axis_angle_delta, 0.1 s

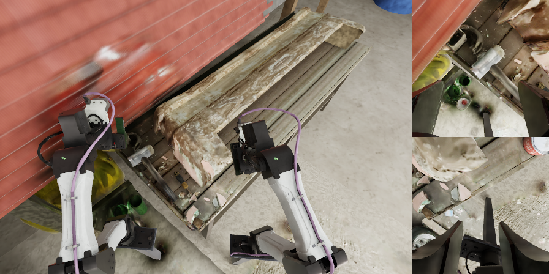R 217 -154 266, 48 19 -85, 32 -95 -3, 41. L 273 297 312, 82 1 -57, 3 -100 2, 87. Camera -126 -36 965, 54 2 -84, 7 -100 3

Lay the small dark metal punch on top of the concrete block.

right position: -0.8 3.4 -0.9; rotation: 0.24 -0.96 0.10 4.3; gripper: 4.0
